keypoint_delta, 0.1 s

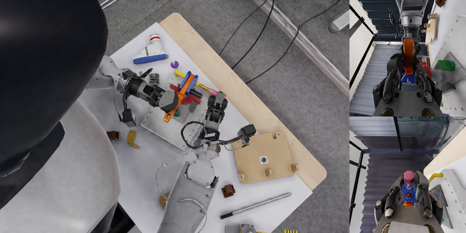R 135 972 329, 27 0 96, 1 100 -1, 25. L -3 972 297, 87 -9 -49, 8 100 -4, 19. Camera 1115, 0 96 26, 100 0 0

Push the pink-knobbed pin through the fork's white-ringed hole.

R500500502499525500498474501 L500500500499493500500507500
